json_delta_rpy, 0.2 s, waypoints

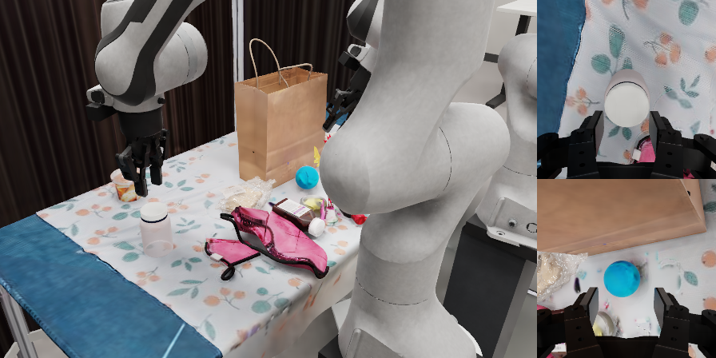R 398 -125 154, 34 38 -86, -12 -89 -45, 48. L 475 350 162, 0 1 -100, 38 -92 -1, 39. Camera -241 750 616, 61 -62 -49, -71 -71 1

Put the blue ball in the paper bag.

{"right": {"position": {"x": 0.1, "y": 10.5, "z": -18.8}, "rotation": {"roll": 1.0, "pitch": -1.0, "yaw": -0.5}}, "left": {"position": {"x": -0.1, "y": 0.0, "z": 0.0}}}
